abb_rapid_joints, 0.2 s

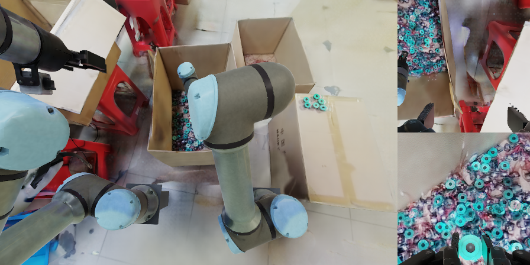R joints 109 -45 98 -137 -103 -39, 550 10 283, -2 -24 -97, -86 50 -10, 29. L joints 72 -126 113 -103 -82 -14, 375 325 796, 45 2 -89, 2 100 3, 87. Camera 68 5 1151, 33 2 -94, 3 -100 -1
T_ROB_R: MoveAbsJ [109.5,-45.5,97.5,-136.7,-103.0,-38.5], vmax, fine, tool0;
T_ROB_R: g_MoveTo 29.1;
T_ROB_L: MoveAbsJ [72.2,-125.7,112.9,-103.3,-81.6,-13.7], vmax, fine, tool0;
T_ROB_L: g_MoveTo 87.3;

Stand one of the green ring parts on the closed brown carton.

T_ROB_R: MoveAbsJ [107.8,-55.2,102.5,-133.6,-104.7,-40.7], vmax, fine, tool0;
T_ROB_R: g_MoveTo 0.2;
